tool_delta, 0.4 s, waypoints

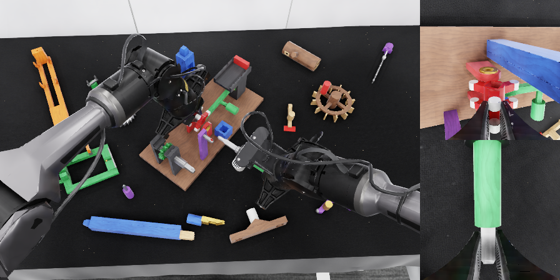R 113 649 266, -6 93 35, 60 -25 76, 11. L -47 600 378, 21 94 27, 57 -34 75, 9. Camera 704, -2 88 47, 100 2 0

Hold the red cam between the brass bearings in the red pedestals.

R500500500500500500489 L500501501499500500491
